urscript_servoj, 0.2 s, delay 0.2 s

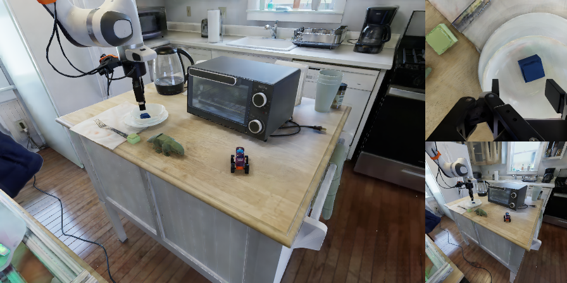R joints 4 17 5 -127 -4 144 56, 546 93 87, 1 -1 -100, 69 73 0, 57. Camera 30 -548 431, 70 45 -55, 53 -85 -2
servoj([0.0770, 0.2994, 0.0884, -2.2129, -0.0657, 2.5105, 0.9814])
rq_move(89)

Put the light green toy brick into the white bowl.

servoj([0.0973, 0.1763, 0.0479, -2.3766, -0.0137, 2.5476, 1.2829])
rq_move(57)
